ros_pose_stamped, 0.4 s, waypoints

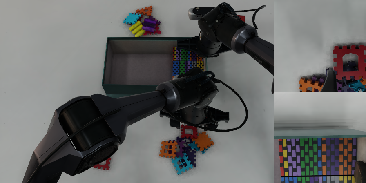R 447 -91 77, 23 -1 -97, -2 -100 0, 2. L 239 -46 60, -3 -1 -100, -8 -100 1, 63. Camera -12 24 856, 40 9 -91, 3 -100 -8
right_pose: {position: {x: 0.4467, y: -0.0907, z: 0.0772}, orientation: {x: 0.993, y: -0.012, z: 0.116, w: 0.003}}
right_gripper: {position: 0.0025}
left_pose: {position: {x: 0.2387, y: -0.0465, z: 0.0605}, orientation: {x: 0.999, y: -0.039, z: -0.017, w: 0.005}}
left_gripper: {position: 0.0632}

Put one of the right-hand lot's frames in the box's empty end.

right_pose: {position: {x: 0.4487, y: -0.0918, z: 0.0762}, orientation: {x: 0.993, y: -0.010, z: 0.118, w: 0.004}}
right_gripper: {position: 0.0000}
left_pose: {position: {x: 0.2409, y: -0.0424, z: 0.0102}, orientation: {x: 0.999, y: -0.038, z: -0.027, w: 0.000}}
left_gripper: {position: 0.0628}
